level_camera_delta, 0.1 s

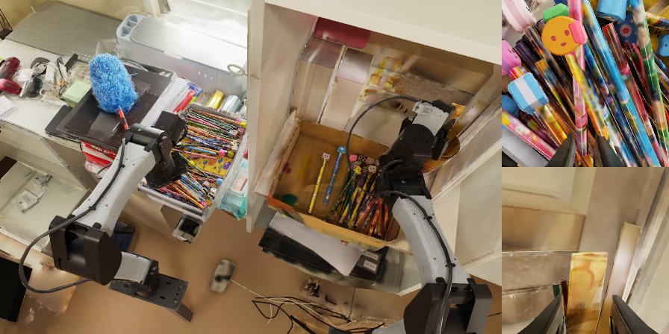R 460 577 478, 78 -5 63, 61 -21 -77, 31. L -211 789 428, -6 99 16, 88 -2 47, 14. Camera 962, 2 86 51, 100 -2 0

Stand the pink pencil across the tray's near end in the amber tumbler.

R459471471499489508501 L497515504496498502497
